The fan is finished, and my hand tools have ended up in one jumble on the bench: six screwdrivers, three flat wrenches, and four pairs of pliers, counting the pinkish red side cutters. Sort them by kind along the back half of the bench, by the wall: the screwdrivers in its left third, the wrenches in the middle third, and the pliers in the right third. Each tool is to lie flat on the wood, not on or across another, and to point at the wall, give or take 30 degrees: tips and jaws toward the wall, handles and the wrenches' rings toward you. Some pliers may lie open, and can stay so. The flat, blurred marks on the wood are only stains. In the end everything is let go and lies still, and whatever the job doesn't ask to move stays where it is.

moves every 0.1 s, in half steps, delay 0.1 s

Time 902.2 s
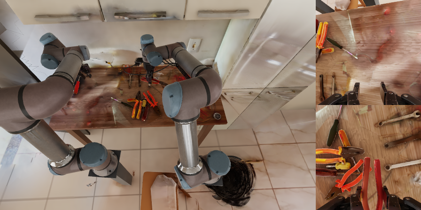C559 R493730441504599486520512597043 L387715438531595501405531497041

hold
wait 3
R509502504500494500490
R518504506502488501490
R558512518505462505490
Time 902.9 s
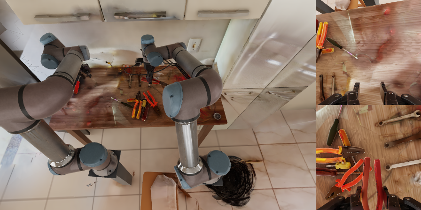C559 R493731441504599486519512597043 L387715438531595501405531497041

R597518530508440508490
R642528543511412510490
R673534551515392510490
R695538558517378510490
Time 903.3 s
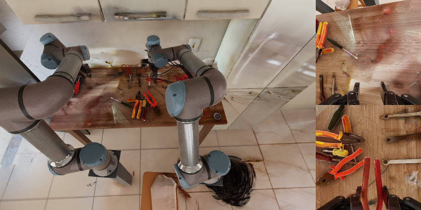C559 R503733444504599490497510599043 L387715438531595501405531497041

R707540561519370508490
R713542562520366505490 L507504496499496502494
R717542562519364501490 L514508492499492502494
R719544562520362499490 L546526479494474508494
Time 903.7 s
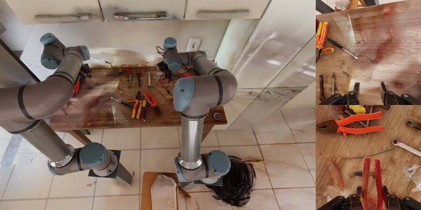C559 R527737452502600500447502585043 L387716438531595501405531497041

R722544563521360494490 L576540467489458513490
R719546562521362492490 L613560451484438519500
R719548562522362490490 L641574440481424524500
R688564552520382489490 L660584431481414528500
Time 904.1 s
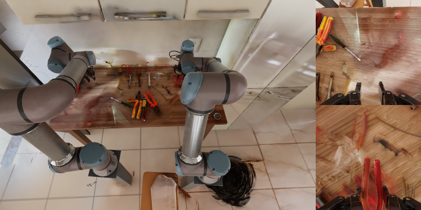C559 R552742459501600509411497545043 L396720434526596501405526481034

R658582543516402490490 L670590424481408530500
R609596529512432491490 L674594423485404529500
R569604517507458494490 L675596420487402530500
R537590509503478497490 L666590425491406529500
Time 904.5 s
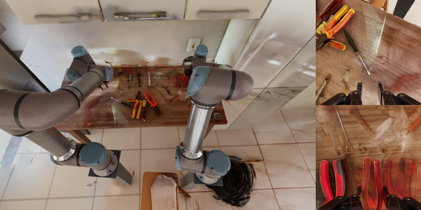C559 R572752465500599517400499502043 L419732424513599500420510441031

R518576504501488498490 L657584429495412526500
R508554500 L622564445497432521500
R504536499 L589546460500450515500
R502524499500498500514 L555528475501468510500
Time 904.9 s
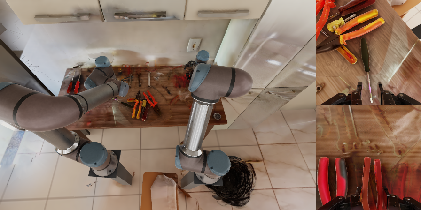C559 R574760465500598517400500497043 L436742417502600499443501418031

R502516499500500500514 L531516485502482506500
R500510500500500500514 L517508493501490504500
R500508500500500500514 L508504498
R500506500498500501514
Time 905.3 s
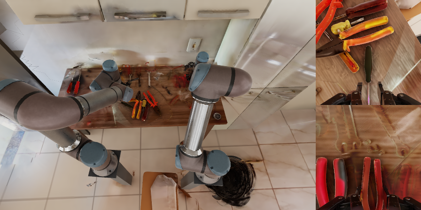C559 R574762465500598518400500497049 L440744415500600500450500414031

R499504498
hold
hold
hold
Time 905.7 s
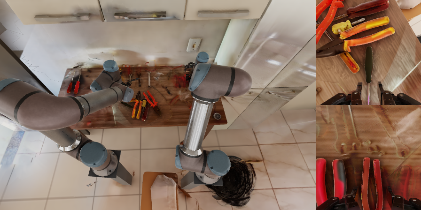C559 R574762465499599517400500497057 L440744415500600500450500413031

hold
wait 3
R501494502 L500506500
R500486500 L500514500
R498456499 L500540500
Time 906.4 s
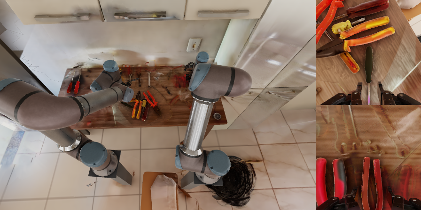C559 R574762465499599517400500497057 L440744415500600500450500413031

R497428495 L500564500
R479398475498500507500 L498574501
R462378452493498514500 L498576501
R438362421488498524500 L498566501
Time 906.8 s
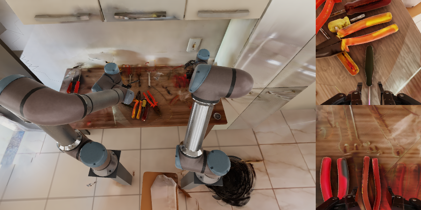C559 R574755464499599516400499497057 L440750415500600500450500413031

R419354397483498531500 L498558501
R408346380478496535500 L498548501
R400342371477496537500 L498542501
R402346373479496537500 L500532500
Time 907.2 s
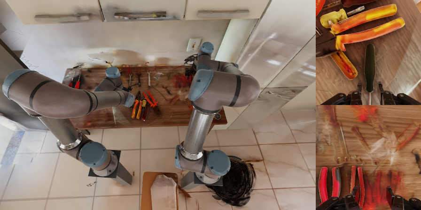C559 R564736452485598509401485496057 L440758415500600500450500413031

R406352380480498534500 L499524498
R427382405484498527500 L499516498
R446410429489498520500 L499510498
R465444455493498512500 L501504498500500500493
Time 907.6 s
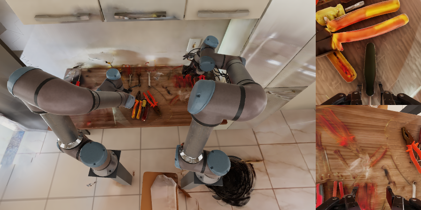C559 R553720439472596501404472497057 L440761415500600500450500413031

R481468474496500507500 L502502499500500500493
R490482486 L502500499500500500469
R494490493 L504500499500500500469
R498494499 L504498499500500500474
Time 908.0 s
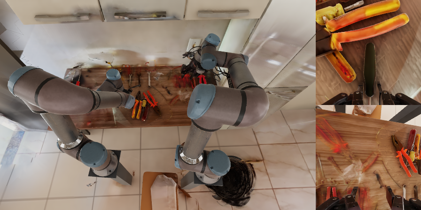C559 R551716436469595499405469497057 L440761415500600500450500413024

L503498497500500500476
L502494499500500500480
L501492498500500500480
L500470500500500500480
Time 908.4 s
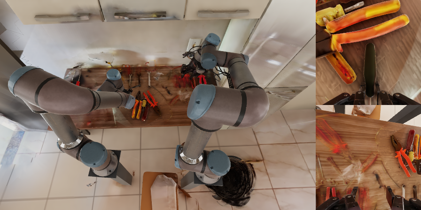C559 R551715436469595499405469498057 L440761415500600500450500413020

L500448500
L497408503500504500490
L491374506499510498490
L470348520499542498490
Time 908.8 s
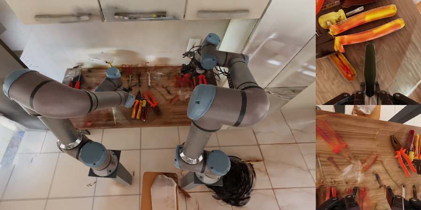C559 R551715436469595499405469498057 L440754415499600500449499414020

L449332532499570498490
L445354533502576499490
L448382530502572499490
L462420520502550499490
